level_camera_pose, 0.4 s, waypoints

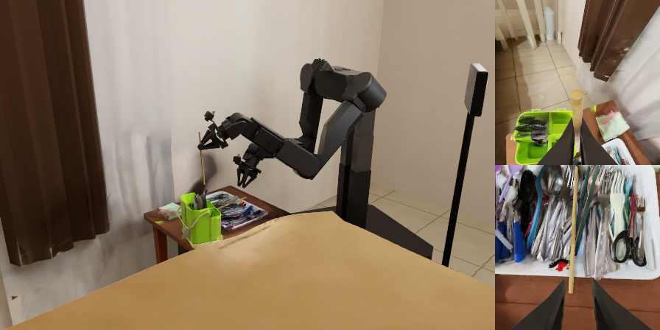R -25 777 1871, -39 82 -42, -69 5 72, 27. L -174 520 1620, -84 50 -22, -33 -15 93, 5. Camera 868, 0 34 94, 100 0 0
R494694718461582458431505572027 L456630655416550478467485593005

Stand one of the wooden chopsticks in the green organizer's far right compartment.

R497698717462586465434501575028 L449629652419547466460496591000
